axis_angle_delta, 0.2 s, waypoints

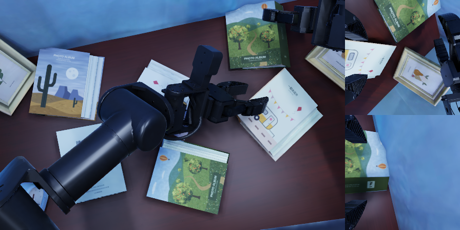R 503 -322 94, 53 8 -84, -18 -96 -21, 95. L 320 -190 101, 5 -84 -54, -72 -41 56, 60. Camera 166 45 950, 18 -4 -98, -24 -97 0

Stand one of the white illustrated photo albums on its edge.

right position: -1.3 0.4 0.7; rotation: 0.68 0.52 -0.51 1.0; gripper: 9.5
left position: -0.4 -0.1 -3.2; rotation: 0.26 0.36 -0.90 1.4; gripper: 6.0
